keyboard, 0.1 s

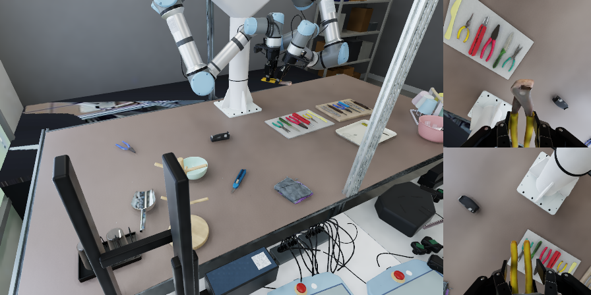R 272 472 1392, 1 100 0, 50 -1 87, 59. L 317 481 1368, -30 94 17, -49 0 -87, 43. Camera 789, 0 56 83, 100 0 0

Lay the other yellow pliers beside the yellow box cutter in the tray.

R> r9 x1 L> x40
